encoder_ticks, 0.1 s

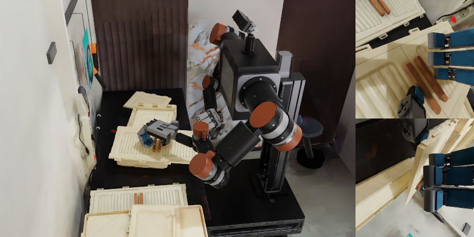R joints 113 -92 -13 60 -130 -65 -74, 231 19 142, 83 8 -55, -50 -30 -81, 0, tips -98 -70 133, -89 -96 125, -49 -85 86, -25 -100 81. L joints -135 -80 -9 96 43 -42 101, 444 63 150, 17 0 -99, 97 -15 17, 21, tips -100 65 136, -100 116 135, -60 109 119, -32 119 108. Camera 501 1559 1322, -9 -82 -56, -99 11 0
3337,1005,1904,2731,573,1305,1211,0,-98,-70,133,-89,-96,125,-49,-85,86,-25,-100,81,507,1140,1951,3144,2532,1567,3202,21,-100,65,136,-100,116,135,-60,109,119,-32,119,108

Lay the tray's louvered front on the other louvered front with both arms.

3358,1008,1904,2749,579,1340,1217,0,-98,-69,133,-89,-96,126,-49,-84,85,-25,-100,81,523,1164,1943,3165,2552,1558,3181,20,-100,66,136,-100,116,136,-60,109,119,-32,119,108
